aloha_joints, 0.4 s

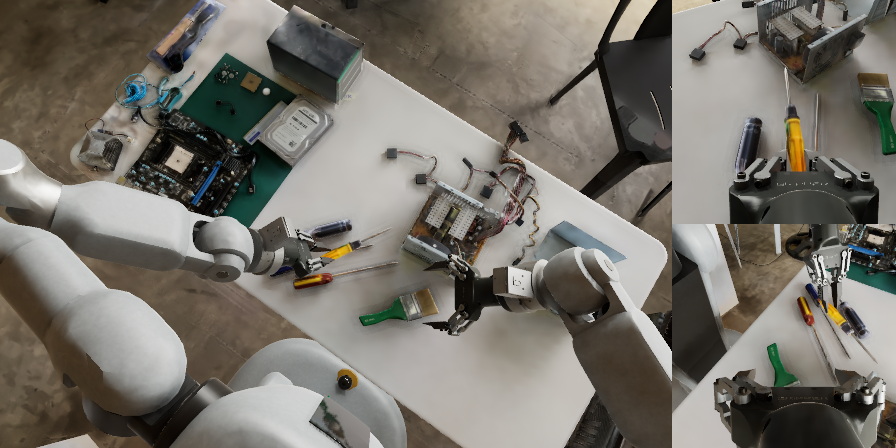R joints 7 47 -63 98 29 -10 -65, 334 -15 152, -34 54 -77, 85 53 0, 95. L joints 13 -5 76 -130 -75 16 -20, 311 184 65, 44 -39 -81, -56 -82 9, 22. Camera 139 45 1148, 21 15 -97, 58 -81 0
[0.234, -0.095, 1.323, -2.273, -1.308, 0.276, -0.353, 0.21, 0.127, 0.825, -1.106, 1.713, 0.511, -0.166, -1.142, 0.93]

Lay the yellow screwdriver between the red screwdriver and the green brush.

[0.260, -0.190, 1.348, -2.286, -1.251, 0.293, -0.339, 0.00, 0.127, 0.825, -1.106, 1.713, 0.511, -0.166, -1.142, 0.93]
